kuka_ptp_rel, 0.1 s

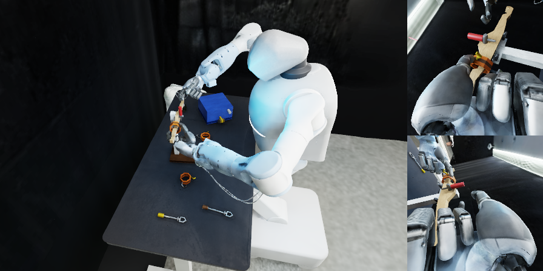R joints 122 -52 -36 105 21 -4 -7, 491 -49 332, 3 100 1, -55 0 84, 32, tips -54 -73 198, -50 -111 198, -27 -76 98, -7 -80 92, 11 -87 83. L joints 79 -60 -11 104 12 -14 24, 510 114 257, 37 -88 29, 72 7 -70, 49, tips -52 68 199, -53 129 200, -22 76 100, -3 78 94, 16 85 83. Camera 309 932 973, 7 -74 -67, -100 -10 0

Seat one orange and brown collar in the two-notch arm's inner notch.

R: GRIP(33.7)
L: PTP_REL {A1 -0.34, A2 0.14, A3 0.14, A4 -0.25, A5 -0.18, A6 0.17, A7 0.07}
L: GRIP(1.4)
